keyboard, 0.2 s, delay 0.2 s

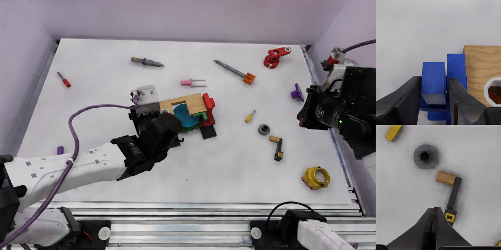R 322 487 287, 4 71 71, 100 1 -6, 0. L -108 567 334, -26 26 93, 96 -1 28, 22. Camera 704, 3 89 46, 100 -3 0

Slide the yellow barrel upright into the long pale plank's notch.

R> d4 f4 s6 k1 l1 z40 L> a1 z5
